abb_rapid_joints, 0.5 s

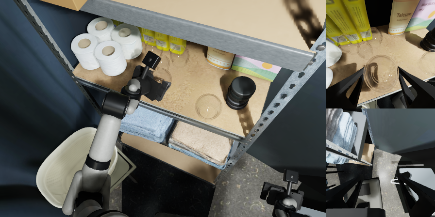R joints 44 17 16 -138 11 58 -3, 359 -287 -219, 56 -7 -83, -13 -99 0, 89. L joints -11 31 3 -125 19 66 -30, 616 189 84, 69 -42 -59, -52 -86 0, 78. Torso joints 706. Base. Camera 169 67 743, 45 13 -88, 14 -99 -7
T_ROB_R: MoveAbsJ [43.6,16.6,15.9,-137.5,10.6,58.4,-3.4], vmax, fine, tool0;
T_ROB_R: g_MoveTo 89.2;
T_ROB_L: MoveAbsJ [-11.5,30.6,3.3,-124.6,19.1,66.3,-29.8], vmax, fine, tool0;
T_ROB_L: g_MoveTo 78.4;
Set_torso [705.9];
Set_base [0.0,0.0,0.0];

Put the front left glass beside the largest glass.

T_ROB_R: g_MoveTo 89.1;
T_ROB_L: MoveAbsJ [-10.9,38.8,-3.6,-127.5,20.1,56.5,-41.5], vmax, fine, tool0;
T_ROB_L: g_MoveTo 75.5;
